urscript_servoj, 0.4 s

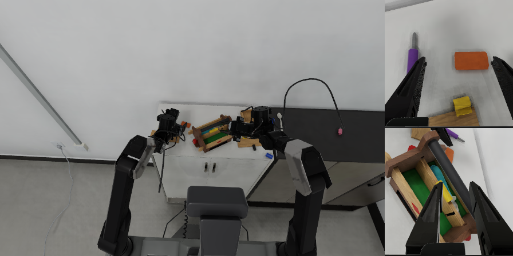R joints 19 118 -82 -5 40 -58, 443 -65 163, 39 83 -40, 84 -15 51, 31. L joints -20 130 -74 -31 1 0, 543 136 55, 83 -29 -48, -33 -94 0, 71. Camera -84 50 927, 56 2 -83, 3 -100 0
servoj([0.3337, 2.0557, -1.4386, -0.0830, 0.6948, -1.0157]) # right
rq_move(180) # right
servoj([-0.3539, 2.2774, -1.2919, -0.5370, 0.0136, 0.0057]) # left
rq_move(83) # left

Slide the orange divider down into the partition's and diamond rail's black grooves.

rq_move(181) # right
servoj([-0.3469, 2.3870, -1.3554, -0.6289, -0.0355, 0.0258]) # left
rq_move(58) # left
